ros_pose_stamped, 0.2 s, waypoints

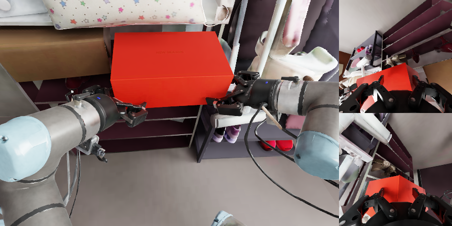R 447 -189 723, 60 65 -47, -77 64 -9, 88. L 433 49 721, 74 -42 -52, 55 83 11, 88. Camera 76 0 1121, 59 -10 -80, -11 -99 5
right_pose: {position: {x: 0.4469, y: -0.1885, z: 0.7226}, orientation: {x: -0.385, y: 0.764, z: 0.182, w: 0.484}}
right_gripper: {position: 0.0876}
left_pose: {position: {x: 0.4327, y: 0.0492, z: 0.7210}, orientation: {x: 0.275, y: 0.828, z: -0.094, w: 0.479}}
left_gripper: {position: 0.0876}

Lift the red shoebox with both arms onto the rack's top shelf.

right_pose: {position: {x: 0.4711, y: -0.1854, z: 0.7247}, orientation: {x: -0.389, y: 0.762, z: 0.183, w: 0.484}}
right_gripper: {position: 0.0875}
left_pose: {position: {x: 0.4563, y: 0.0455, z: 0.7200}, orientation: {x: 0.279, y: 0.828, z: -0.097, w: 0.477}}
